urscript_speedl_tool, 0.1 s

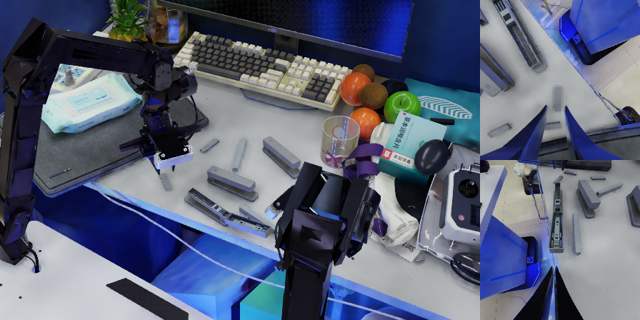R 73 981 816, -59 64 48, 64 1 77, 0. L -159 981 1016, 8 97 -23, -92 -2 -39, 26. Camera 1024, 0 69 73, 100 0 0

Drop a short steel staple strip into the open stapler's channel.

speedl(in_tool([0.000, 0.000, 0.000, 0.00, 0.00, 0.00]), a=5) # right
rq_move(255) # right
speedl(in_tool([-0.005, 0.000, 0.014, 0.00, 0.00, 0.00]), a=5) # left
rq_move(179) # left
